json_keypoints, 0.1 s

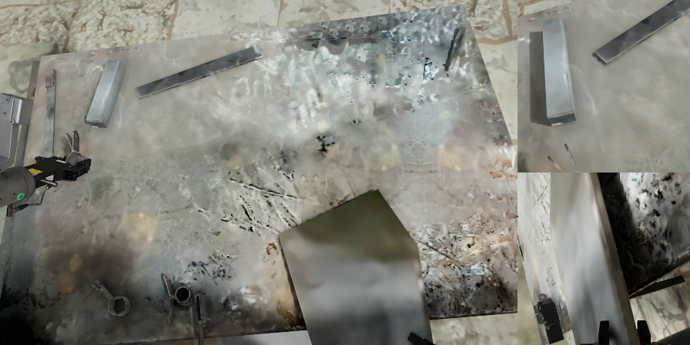R 97 -226 39, 58 65 -50, -34 -37 -86, 22. L 489 404 102, 57 -22 -79, -37 -93 0, 37. Camera 134 -9 820, 37 5 -93, -7 -99 -8
{"right": {"points": [27.8, -302.9, 99.7, 104.1, -217.8, 57.5, 89.9, -233.3, 21.3]}, "left": {"points": [420.7, 430.8, 196.4, 479.1, 377.8, 101.6, 499.9, 430.5, 101.9]}}

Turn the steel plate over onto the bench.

{"right": {"points": [42.5, -299.4, 100.0, 113.0, -216.0, 49.1, 106.4, -223.5, 31.8]}, "left": {"points": [420.7, 430.5, 196.4, 485.8, 394.7, 101.6, 493.1, 413.3, 101.8]}}
